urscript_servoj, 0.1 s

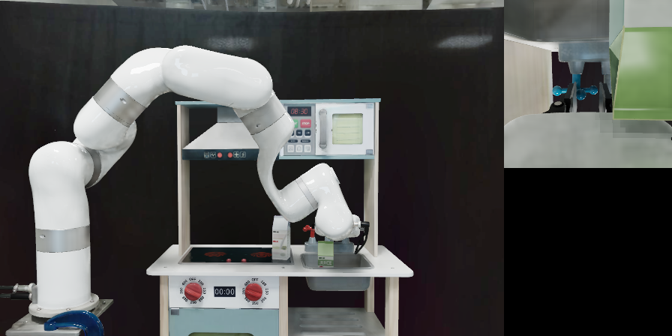R joints -1 43 14 77 95 59 35, 580 316 63, 20 95 -24, -98 21 0, 27. Camera 385 -857 269, -3 100 -4, 100 3 -1
servoj([-0.0088, 0.7495, 0.2412, 1.3515, 1.6609, 1.0245, 0.6038])
rq_move(178)

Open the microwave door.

servoj([-0.0473, 0.7198, 0.2244, 1.3172, 1.6326, 1.0627, 0.6064])
rq_move(179)
